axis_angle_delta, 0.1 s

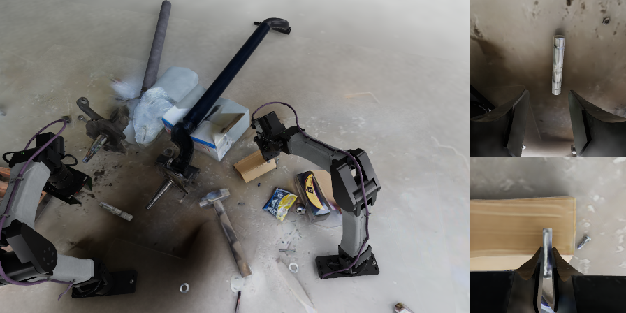R 417 -176 75, 47 21 -86, 44 -90 1, 9. L 259 466 156, 10 23 -97, 89 -46 -2, 46. Camera -125 -30 945, 53 -2 -85, -7 -100 -1

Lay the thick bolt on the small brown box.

right position: 0.8 0.5 1.2; rotation: 0.57 -0.80 0.18 3.0; gripper: 0.0
left position: 0.0 0.0 0.0; rotation: 0.52 -0.79 -0.32 0.1; gripper: 4.6
